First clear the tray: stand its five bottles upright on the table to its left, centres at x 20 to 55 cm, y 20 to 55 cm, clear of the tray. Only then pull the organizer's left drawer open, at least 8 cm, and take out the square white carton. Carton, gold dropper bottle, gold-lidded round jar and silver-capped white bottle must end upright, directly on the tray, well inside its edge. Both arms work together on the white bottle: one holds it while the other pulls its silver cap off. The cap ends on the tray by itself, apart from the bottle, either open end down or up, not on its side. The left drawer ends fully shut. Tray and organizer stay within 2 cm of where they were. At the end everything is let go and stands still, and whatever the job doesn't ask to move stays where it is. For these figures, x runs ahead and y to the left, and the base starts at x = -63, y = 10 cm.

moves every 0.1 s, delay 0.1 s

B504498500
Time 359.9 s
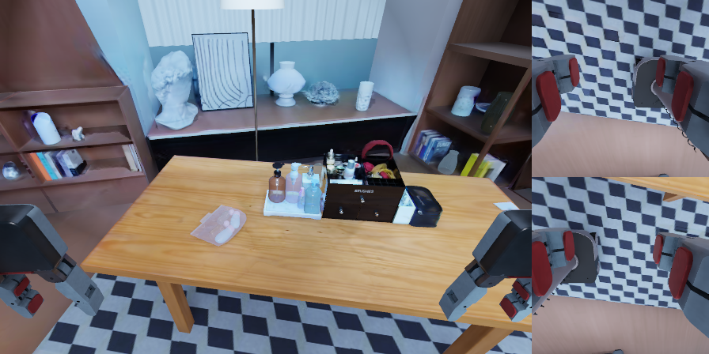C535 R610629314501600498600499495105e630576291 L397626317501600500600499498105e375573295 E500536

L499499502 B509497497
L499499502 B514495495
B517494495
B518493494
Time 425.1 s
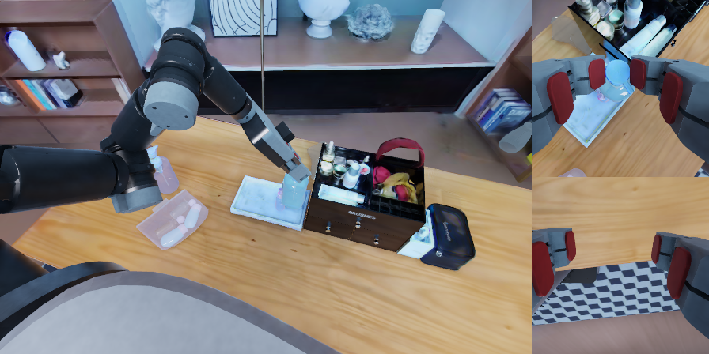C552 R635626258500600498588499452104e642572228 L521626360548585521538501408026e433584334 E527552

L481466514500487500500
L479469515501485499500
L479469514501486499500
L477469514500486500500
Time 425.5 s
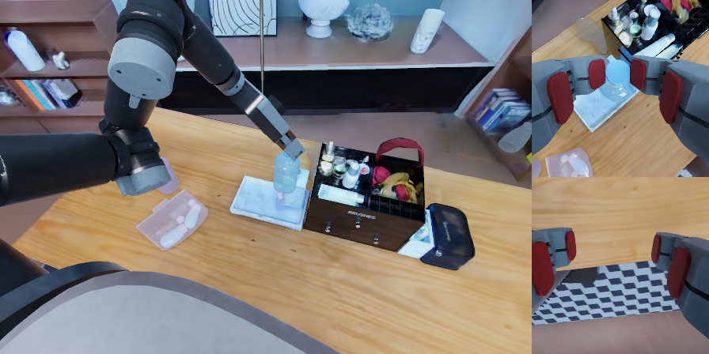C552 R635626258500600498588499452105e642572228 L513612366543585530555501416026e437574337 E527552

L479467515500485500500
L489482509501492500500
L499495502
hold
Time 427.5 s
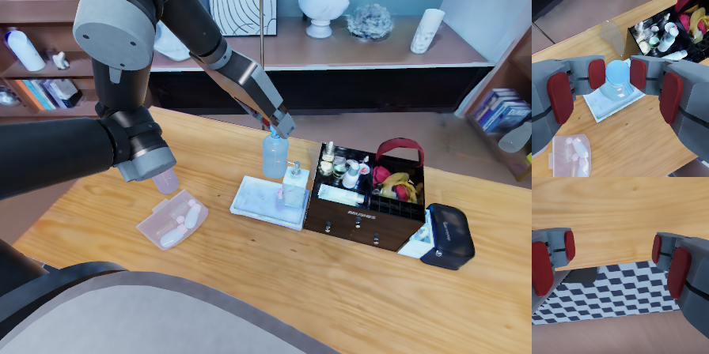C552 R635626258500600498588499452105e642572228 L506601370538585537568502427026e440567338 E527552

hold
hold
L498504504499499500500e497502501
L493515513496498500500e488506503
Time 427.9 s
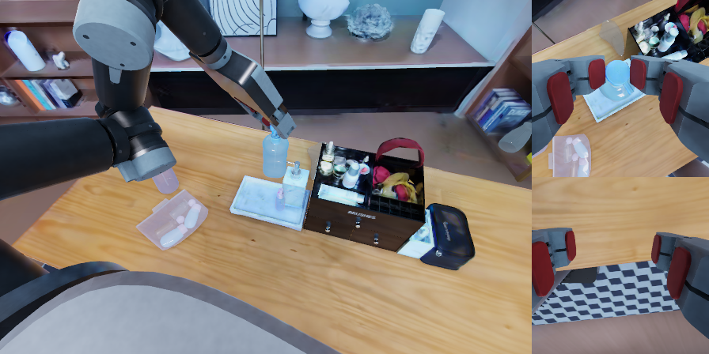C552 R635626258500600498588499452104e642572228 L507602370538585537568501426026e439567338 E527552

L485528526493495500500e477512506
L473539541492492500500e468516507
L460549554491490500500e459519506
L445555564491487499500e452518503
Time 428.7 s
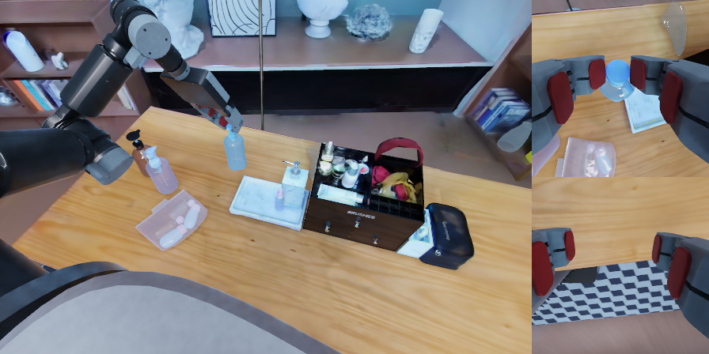C552 R635626258500600498588499452105e642572228 L465638416531589533586488451026e406578339 E527552

L369531559506483504500e453499488
L372520546506485505500e460495488
L386510532506487505500e468494489
L411502521506490505500e476496490
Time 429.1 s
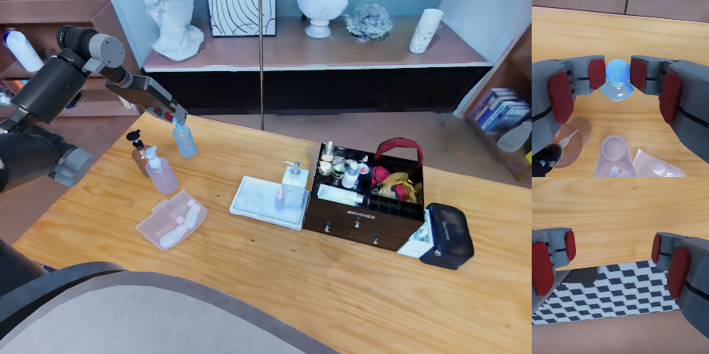C552 R635626258500600498588499452104e642572228 L410650439517587547596496472026e387578334 E527552

L446500510504494504500e486497494
L480501502e495499498
L497500500
hold
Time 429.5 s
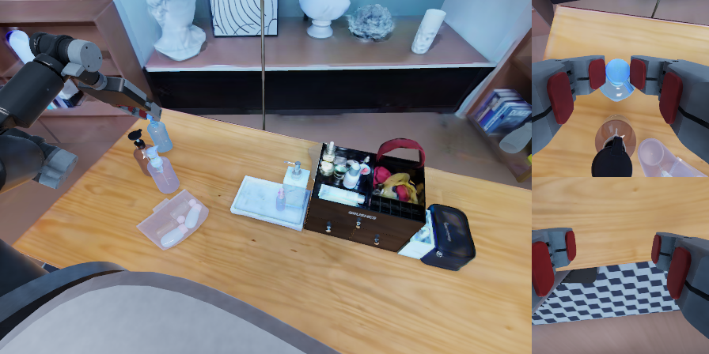C552 R635626258500600498588499452105e642572228 L391650443509585552598502479026e381577331 E527552

hold
hold
hold
hold
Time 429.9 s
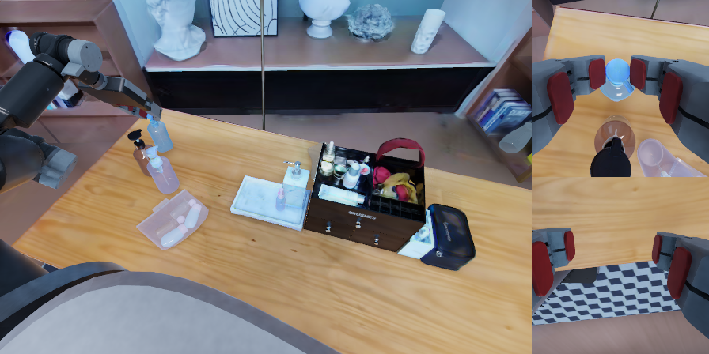C552 R635626258500600498588499452105e642572228 L391650443510585552598502479026e381577331 E527552

hold
hold
hold
hold
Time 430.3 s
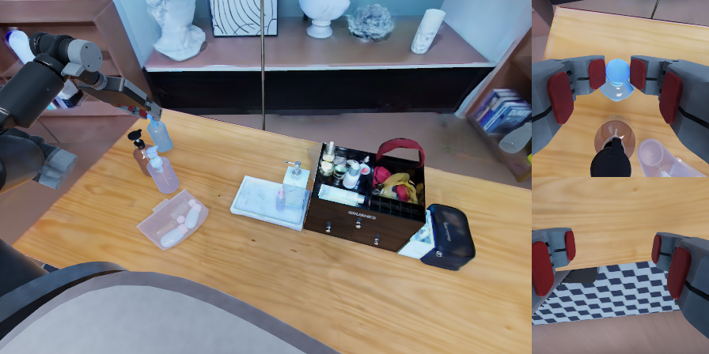C552 R635626258500600498588499452104e642572228 L391650443510585552598502479026e381577331 E527552

hold
hold
L500505500
L500509500
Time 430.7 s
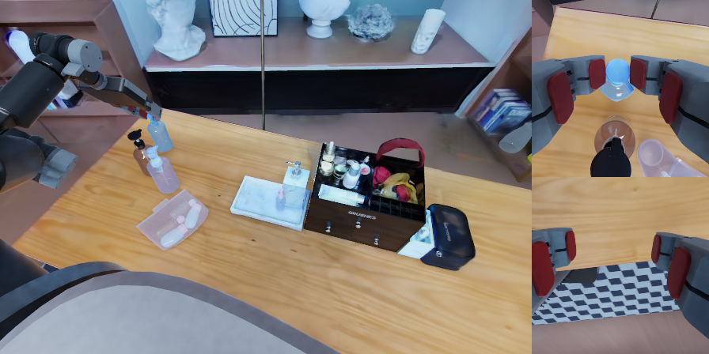C552 R635626258500600498588499452105e642572228 L391650443510585552598502479026e381577331 E527552

L501510499
L501510499499500500500
L500508499
L500504500
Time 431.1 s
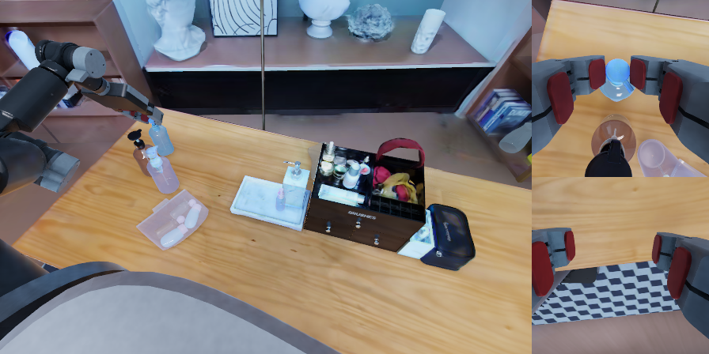C552 R635626258500600498588499452106e642572228 L391655443509585551598502479026e381579331 E527552

L501503500
L501503500
L500502500500500500529
L500500500500500500529
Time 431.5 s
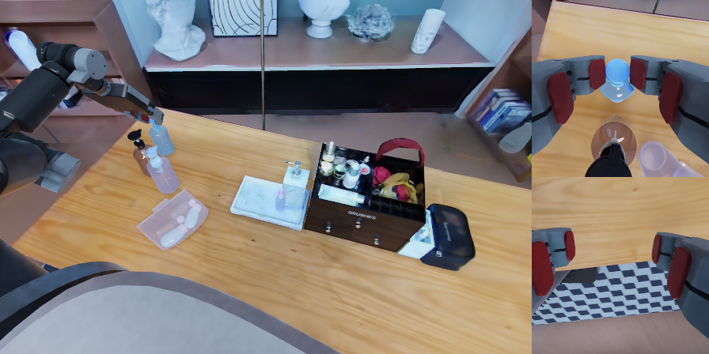C552 R635626258500600498588499452105e642572228 L391655443510585552598502479036e381579331 E527552

L501499500500500499507
L501499499
L499492496
L499485493
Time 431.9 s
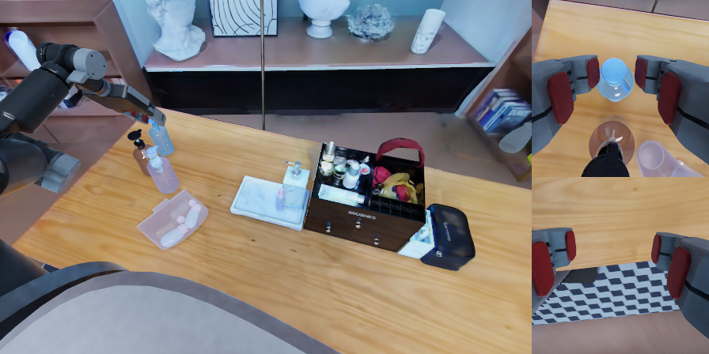C552 R635626258500600498588499452104e642572228 L392655443510585551598501479051e381579331 E527552

L499483493
L498483493
L498470491500500500540
L498458488500500500540
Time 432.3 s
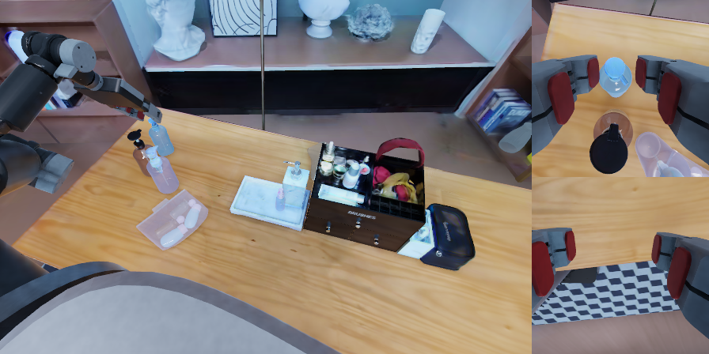C552 R635626258500600498588499452105e642572228 L391647439510585551598501478067e378578329 E527552

L497455488500500500527
L497455488501500500515
L499473495
L500493501
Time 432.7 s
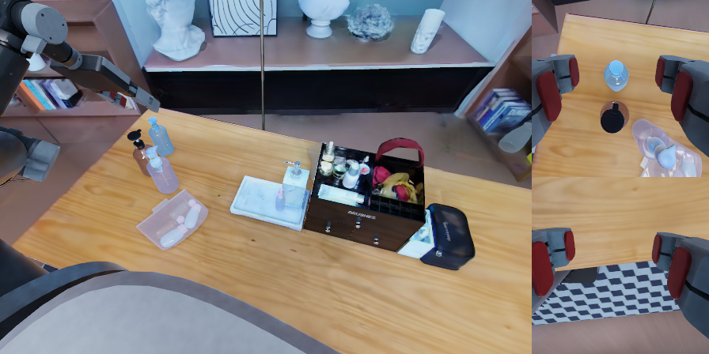C552 R635626258500600498588499452105e642572228 L389629434510585552598501479106e375572329 E527552

L500500500
hold
hold
hold
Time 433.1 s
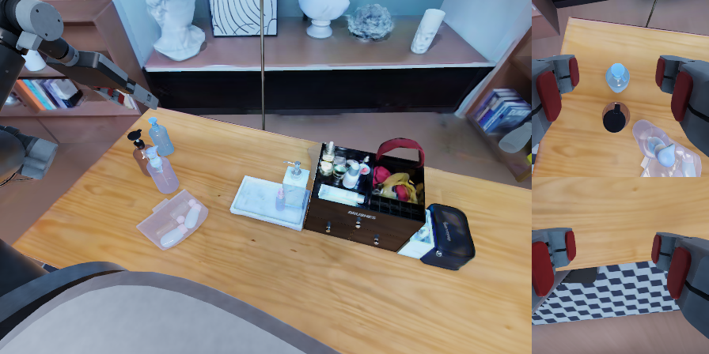C552 R635626258500600498588499452104e642572228 L389628434510585552598502479106e375572329 E527552

hold
hold
hold
hold
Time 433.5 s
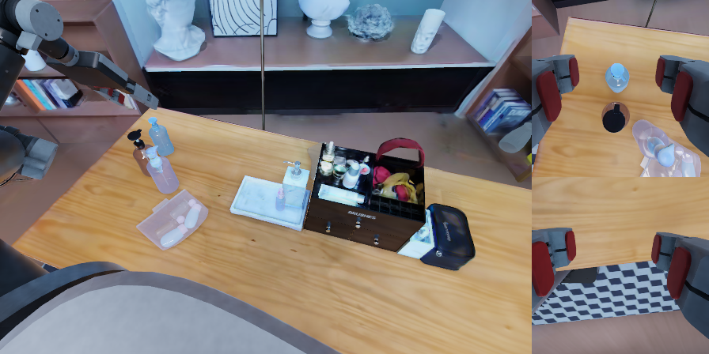C552 R635626258500600498588499452105e642572228 L389628434510585552598501479106e375572329 E527552

hold
hold
hold
hold
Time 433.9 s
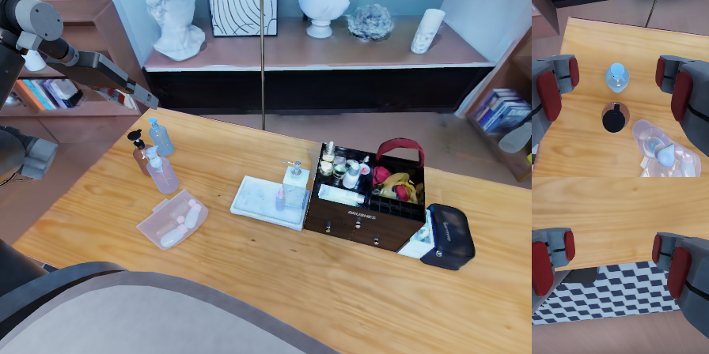C552 R635626258500600498588499452105e642572228 L389628434510585552598501479106e375572329 E527552

hold
hold
hold
hold
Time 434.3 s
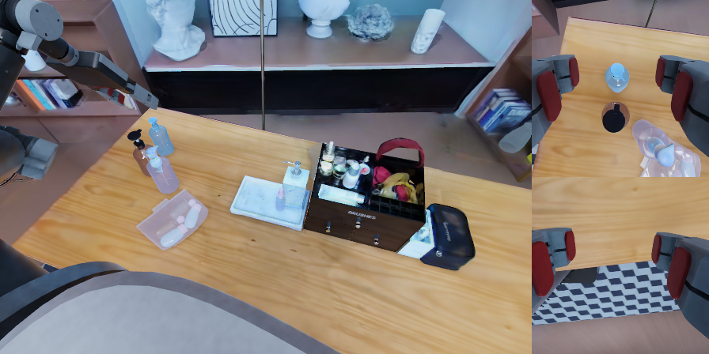C552 R635626258500600498588499452104e642572228 L389628434510585552598501479106e375572329 E527552

hold
hold
hold
hold
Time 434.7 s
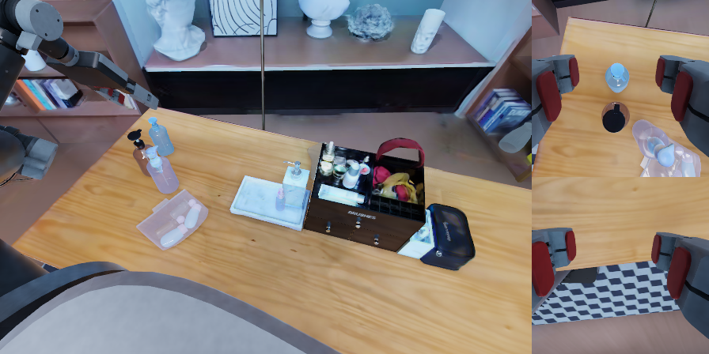C552 R635626258500600498588499452105e642572228 L389628434510585552598501479106e375572329 E527552

hold
hold
hold
hold
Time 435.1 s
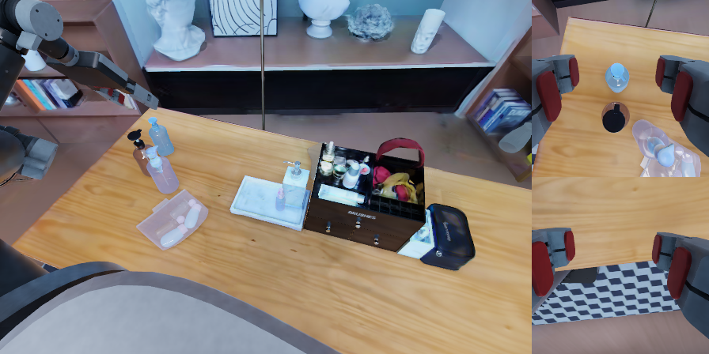C552 R635626258500600498588499452106e642572228 L389628434510585552598501479106e375572329 E527552

hold
hold
hold
hold
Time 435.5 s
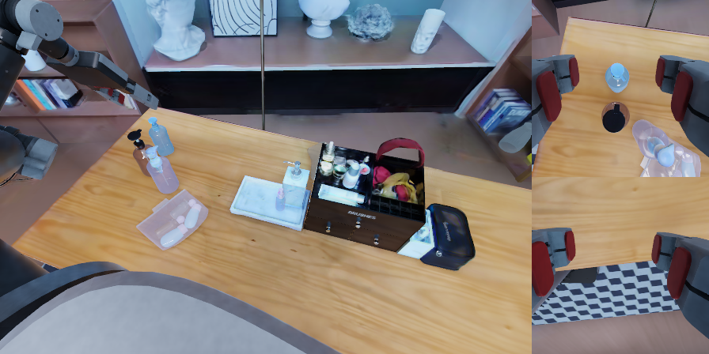C552 R635626258500600498588499452105e642572228 L389628434510585552598501479106e375572329 E527552

hold
hold
hold
hold
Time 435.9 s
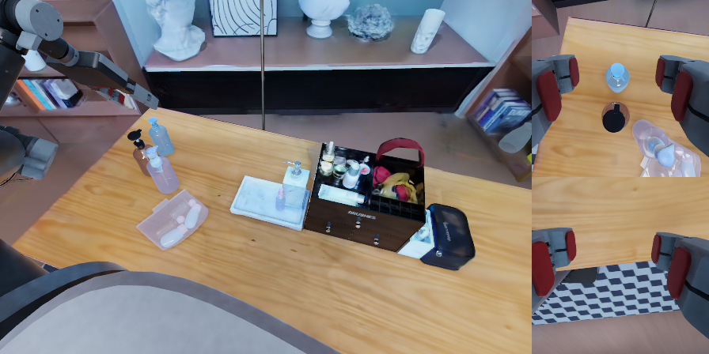C552 R635626258500600498588499452105e642572228 L389628434510585552598501479106e375572329 E527552

hold
hold
hold
hold
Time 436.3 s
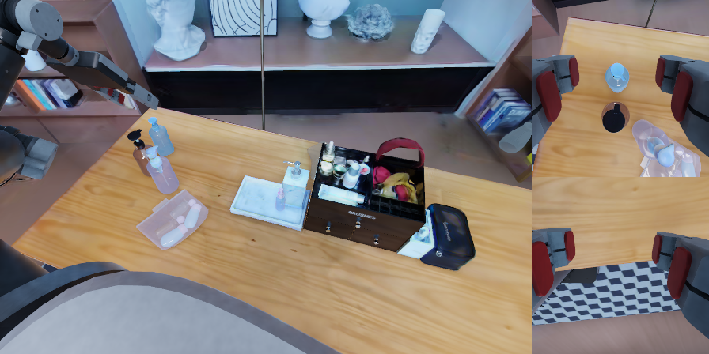C552 R635626258500600498588499452106e642572228 L389628434510585552598501479106e375572329 E527552

L509505499499503500500e503500502
L533518495497510500500e511505506
L565533489495519500500e522511510
L595543481494528499500e532515513
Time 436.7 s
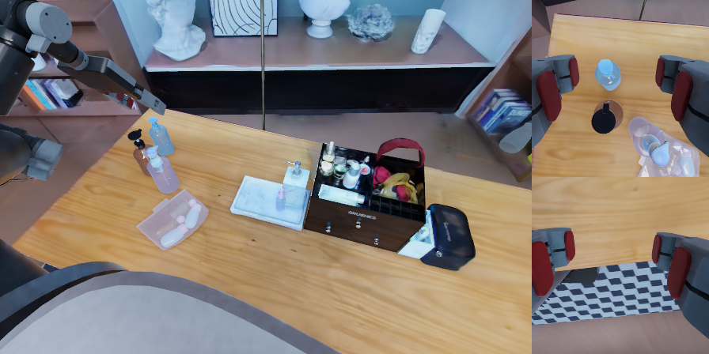C552 R635626258500600498588499452105e642572228 L399634432515587547595501468106e379574331 E527552

L618545470494534498500e541515514
L633540458495539498500e549514514
L641531446498543498500e555511512
L638519438501543497500e557508508
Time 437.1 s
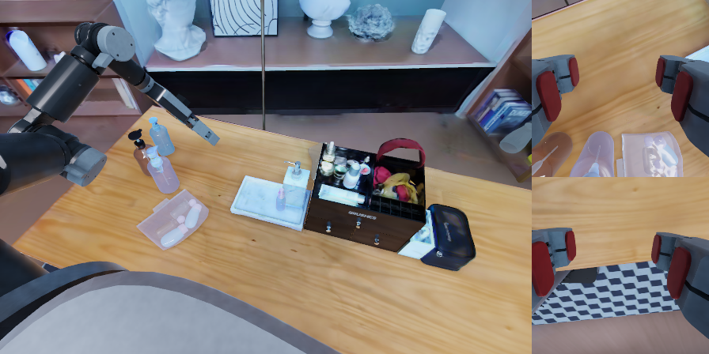C552 R635626258500600498588499452104e642572228 L451652417538589526564495423106e396579336 E527552

L626510432502542497500e556503504
L611502430503539496500e553499501
L588496438505533496500e543498498
L563494451504524497500e532497497
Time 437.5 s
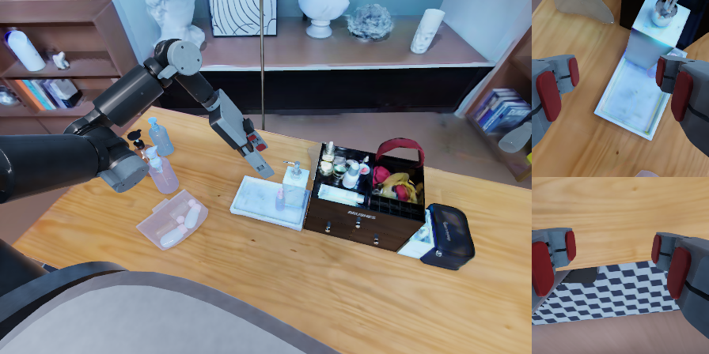C552 R635626257500600498588499452105e642572228 L503656389551586502507497400106e418581338 E527552

L536496471502514498500e519497498
L513498490501505499500e507499499
L502500498
hold
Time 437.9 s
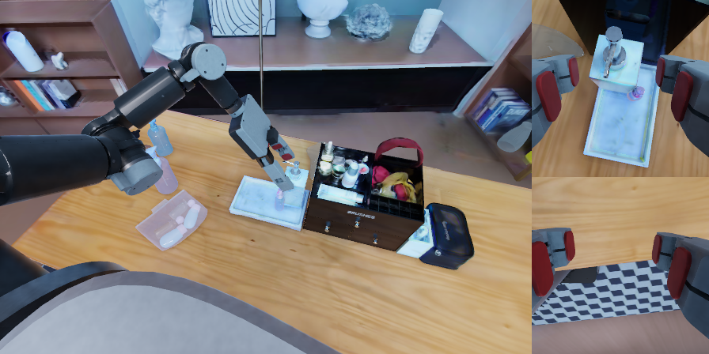C552 R635626258500600498588499452105e642572228 L516654379553585495489501401106e426580337 E527552

hold
hold
hold
hold
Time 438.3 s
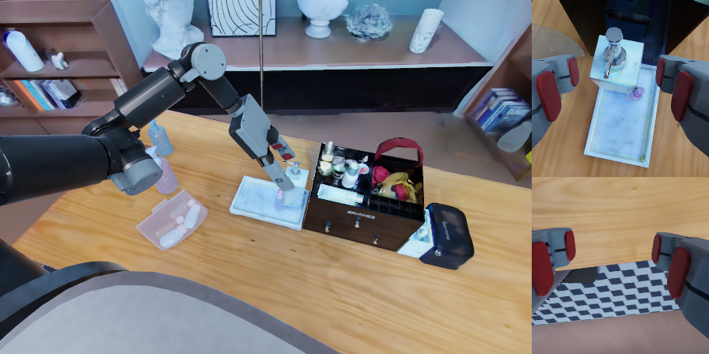C552 R635626258500600498588499452105e642572228 L517654379553584495489501401106e426580337 E527552

hold
hold
hold
hold
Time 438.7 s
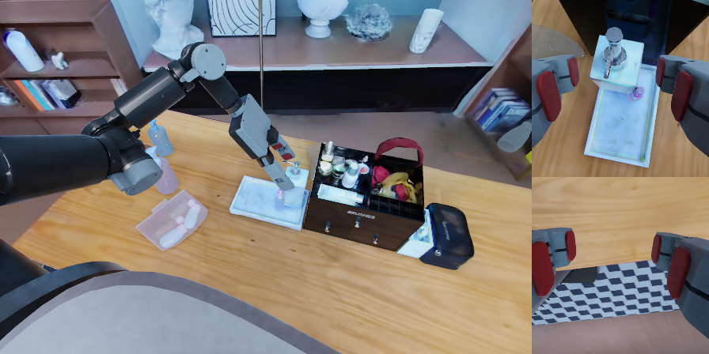C552 R635626258500600498588499452105e642572228 L517654379553584495489501401106e426580337 E527552

hold
hold
hold
hold
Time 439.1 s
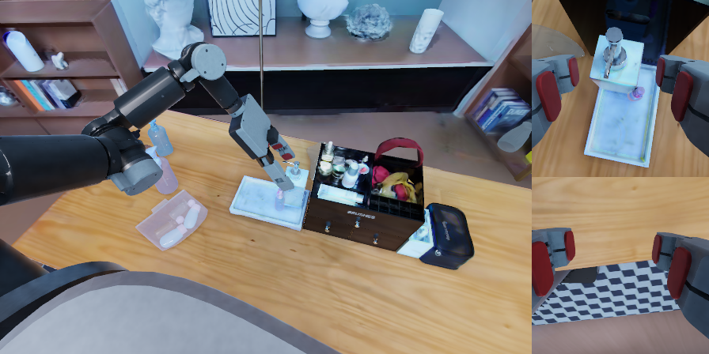C552 R635626258500600498588499452105e642572228 L517654379553584495489501401106e426580337 E527552

hold
hold
hold
hold
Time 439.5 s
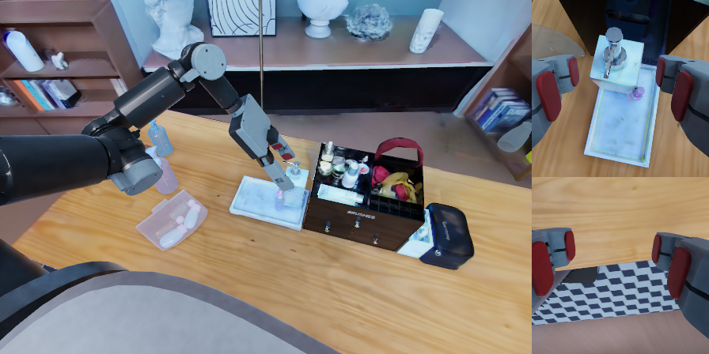C552 R635626258500600498588499452105e642572228 L516654379553584495489501401106e426580337 E527552

hold
hold
hold
hold
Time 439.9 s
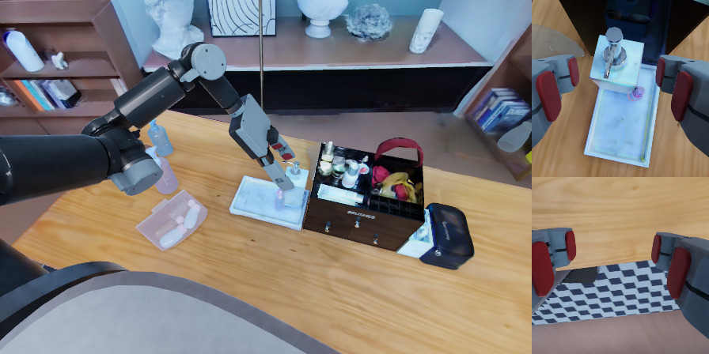C552 R635626258500600498588499452105e642572228 L516654379553584495489501401106e426580337 E527552

hold
hold
hold
hold
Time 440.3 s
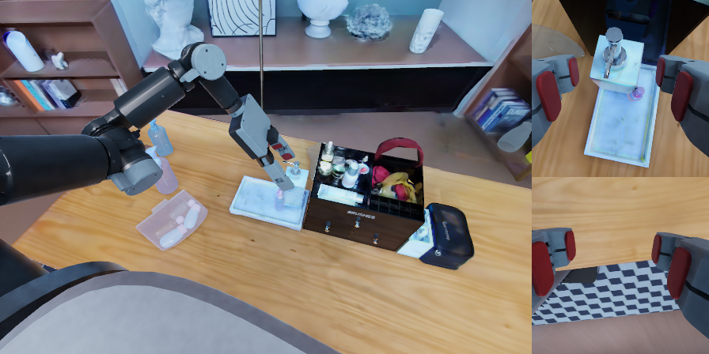C552 R635626258500600498588499452105e642572228 L516654379553584495489501401106e426580337 E527552

hold
hold
hold
hold
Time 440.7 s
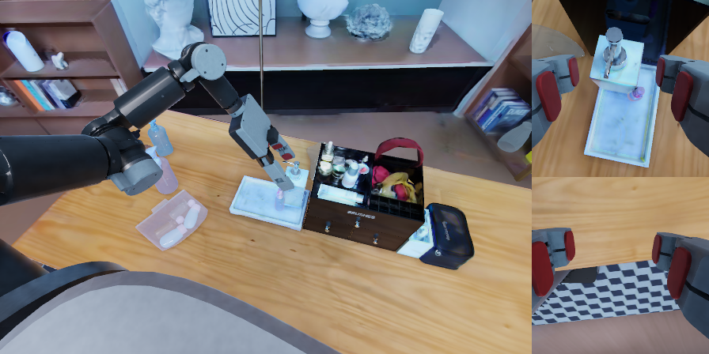C552 R635626258500600498588499452105e642572228 L516654379553584495489501401106e426580337 E527552

hold
hold
L500503500
L501506500
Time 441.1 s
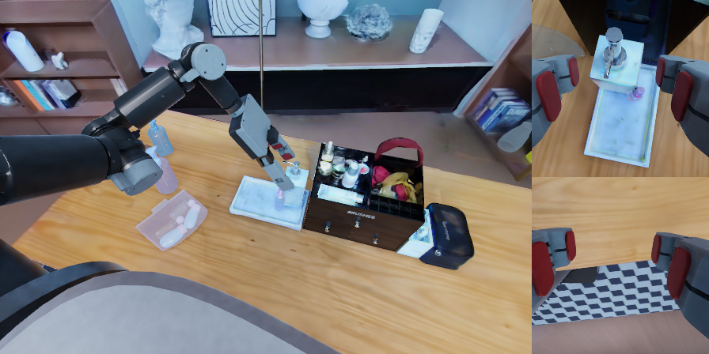C552 R635626258500600498588499452104e642572228 L516654379553584495489501401106e426580337 E527552

L501507500
L500507500
L501506499
L501506500
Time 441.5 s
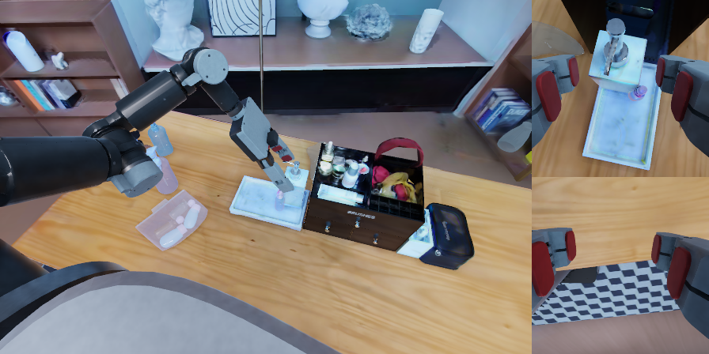C552 R635626258500600498588499452105e642572228 L517657379553585495490501401106e427581337 E527552

L502508500
L504509499
L505509499
L505509499
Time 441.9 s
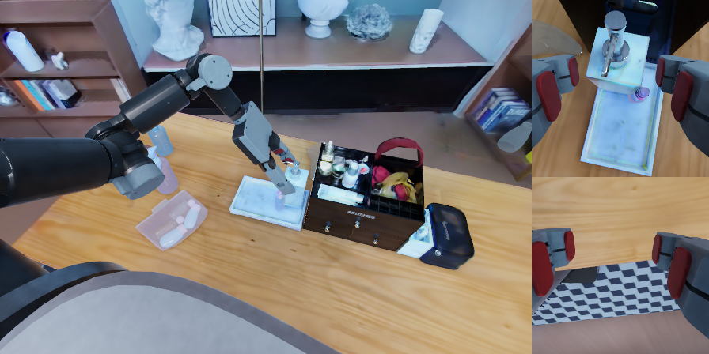C552 R635626258500600498588499452105e642572228 L518660379553585495490501401106e428582336 E527552

L505508499
L505508499
L505509500
L505509499
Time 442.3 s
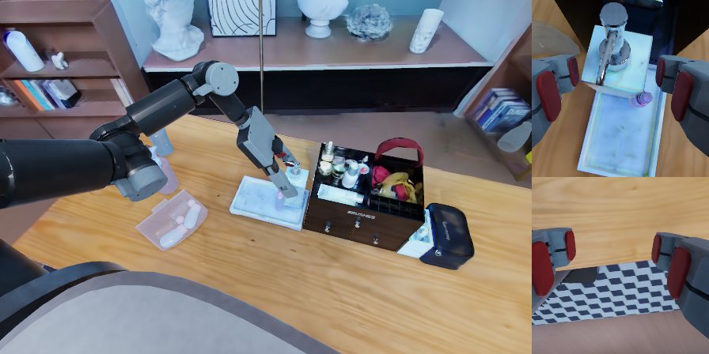C552 R635626258500600498588499452104e642572228 L520664378553585495490501401106e430582336 E527552

L503505499500500501474
L501502500500500501474
L500501500500500500490
L500501500500500500486
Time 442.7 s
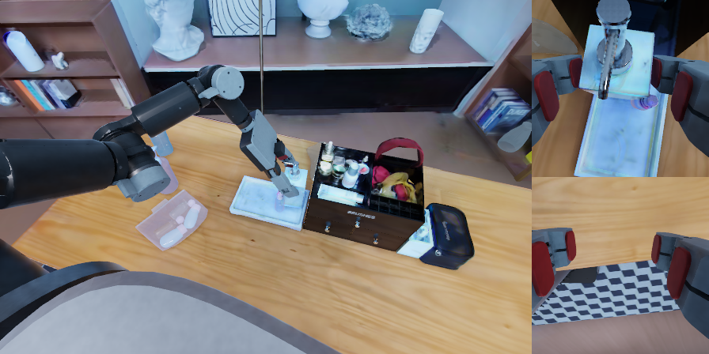C552 R635626258500600498588499452105e642572228 L521666378552585495490501401077e431581335 E527552

L500501500500500500492
L500500500500500500490
L500501500
hold
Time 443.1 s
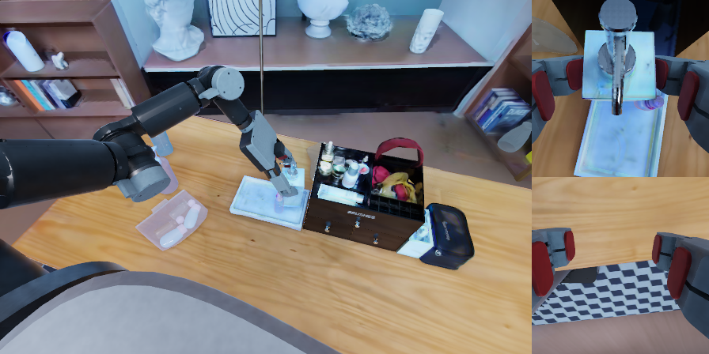C552 R635626258500600498588499452105e642572228 L521667378552585495490500401060e432581335 E527552

L501494500
L501488500
L500481501
L500476501
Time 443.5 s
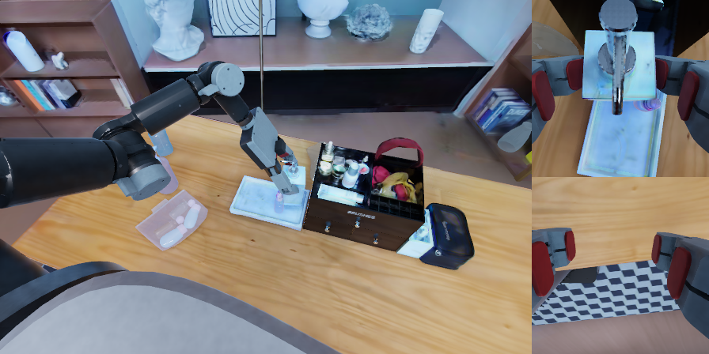C552 R635626258500600498588499452104e642572228 L522663378552585495489501401060e431581336 E527552

L489472507501493500500
L478469513501487500500
L477467516501487499500
L476469515500486499500
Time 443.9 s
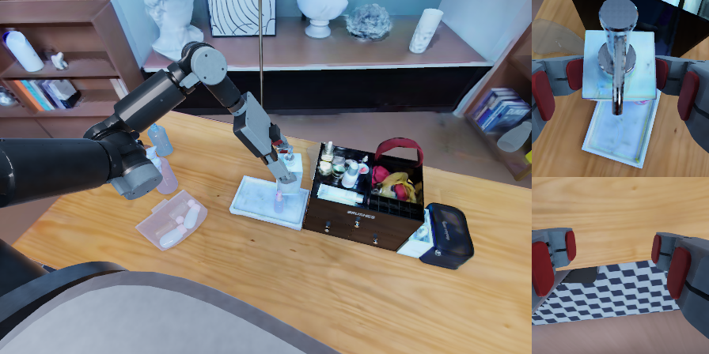C552 R635626258500600498588499452105e642572228 L516650381552585501501501400060e426582337 E527552

L476469515500486500500
L476470515501487500500
L476469515501486500500
L476468514500486500500
